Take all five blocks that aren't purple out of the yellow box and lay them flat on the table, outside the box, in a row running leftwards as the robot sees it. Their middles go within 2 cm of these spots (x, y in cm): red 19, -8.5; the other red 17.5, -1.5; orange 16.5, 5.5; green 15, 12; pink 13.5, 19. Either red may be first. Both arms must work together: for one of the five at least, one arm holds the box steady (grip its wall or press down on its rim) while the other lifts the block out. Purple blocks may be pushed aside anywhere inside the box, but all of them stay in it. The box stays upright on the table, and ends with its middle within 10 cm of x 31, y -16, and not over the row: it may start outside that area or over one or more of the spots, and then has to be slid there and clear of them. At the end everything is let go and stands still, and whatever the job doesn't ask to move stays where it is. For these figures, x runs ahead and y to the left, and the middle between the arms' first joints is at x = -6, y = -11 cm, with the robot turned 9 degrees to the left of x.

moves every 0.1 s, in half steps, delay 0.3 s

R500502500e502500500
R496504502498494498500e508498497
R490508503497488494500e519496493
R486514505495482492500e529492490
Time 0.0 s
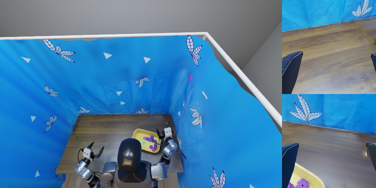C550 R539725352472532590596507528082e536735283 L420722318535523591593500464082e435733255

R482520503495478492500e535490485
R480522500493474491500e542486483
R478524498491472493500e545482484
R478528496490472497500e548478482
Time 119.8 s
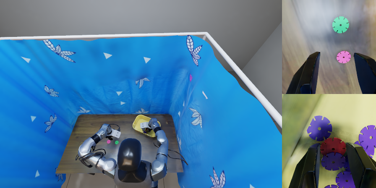C550 R508763361467594498495501600030e533703319 L438745338511599497473500404040e413687300

R475500506499518512500
R473502506498514506500
R480490502498512500500
R486476503500512498500
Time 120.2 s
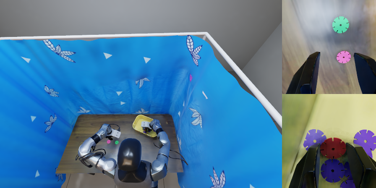C550 R505763363452588504510501599030e536705317 L438745338511599497473500404040e413687300

R490446499497512484500
R490426497492510471500
R499420492489510461500
R507432487485514459500
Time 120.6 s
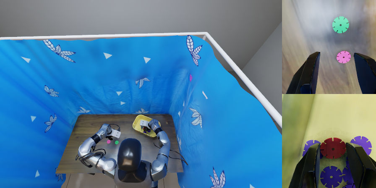C550 R502760364453588508518501598030e536703318 L438745338511599497473500404040e413687300

R509464487488510471500
R511492493493506483500
R514508497498504494500
R506504500
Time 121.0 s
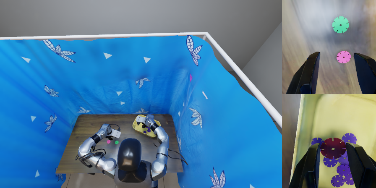C550 R500745364471596506523501597030e533693321 L438745338511599497473500404040e413687300

R504504500
R502504500
R502504500
R502504500
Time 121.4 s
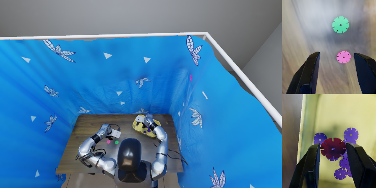C550 R502744363475597504526502596030e531691322 L438745338511599497473500404040e413687300

R502504500
R502504500
R502504500
R502504498
R502504500
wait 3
R492502471501496492500
R483502442501492488500
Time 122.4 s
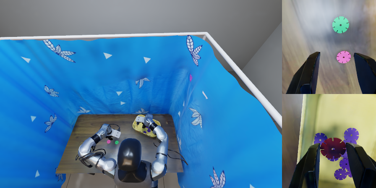C550 R502744363475597504526502597030e532691321 L438745338511599497473500404040e413687300

R474502420501490486500
R479502442499492492500
R485504459498496494500
R490504471500498496500
R489508467500496496500
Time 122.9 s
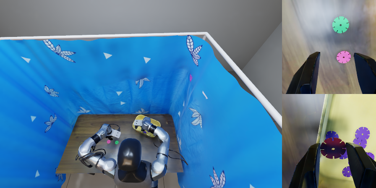C550 R499745355482598505522499598030e534691321 L438745338511599497473500404040e413687300

R489512467
R488516469500496496500
R487516469
R487530467500494494500
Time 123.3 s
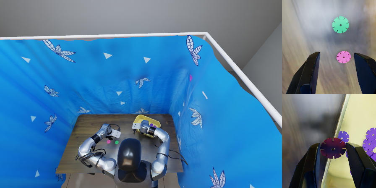C550 R498746350485599506520497598030e534692321 L438745338511599497473500404040e413687300

R487542465501494492500
R487556461503492488500
R489564459503492488500
R491568461505492486500
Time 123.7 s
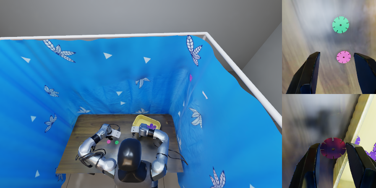C550 R496750344488599506517496598030e533696321 L438745338511599497473500404040e413687300

R496542478505494490500
R499526490504498494500
R500520496
R498520494e498500500
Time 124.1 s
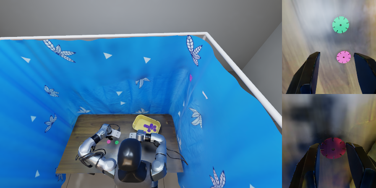C550 R493761337494600505512495599030e529704319 L438745338511599497473500404040e413687300

R500516498e500494502
R501512490496498500514
R501508492496498500514
R499504492498498500509
